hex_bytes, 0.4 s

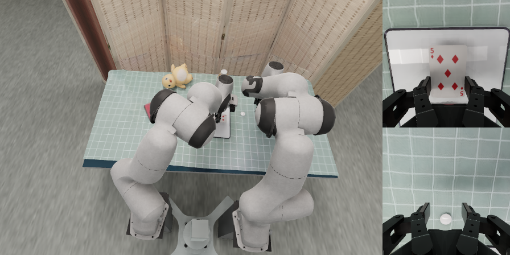R 403 1047 734, 1 100 0, -4 0 -100, 50. L 172 1086 684, 0 100 0, -9 0 -100, 50. Camera 1139, 2 87 49, 100 -2 0

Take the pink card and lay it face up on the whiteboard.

8008008008008008006A67F780090B800800800A4E
